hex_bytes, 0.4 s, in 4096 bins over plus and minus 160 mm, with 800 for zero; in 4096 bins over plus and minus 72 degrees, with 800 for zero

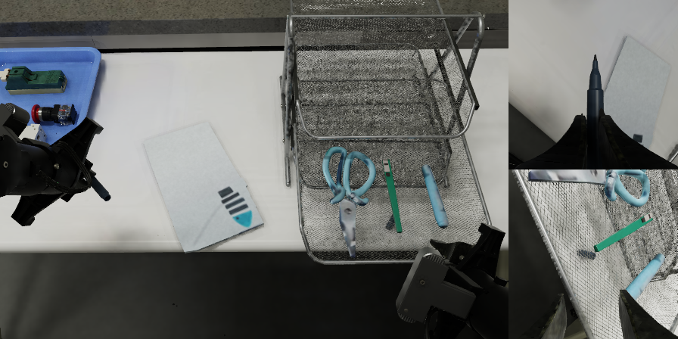R 225 568 245, -16 63 76, 34 -68 64, 33. L -251 535 363, 9 86 50, 61 -44 66, 11. Camera 703, -1 82 57, 100 2 0

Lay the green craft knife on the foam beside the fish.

91B97684E84E736AC0A85800800800800800800FFF
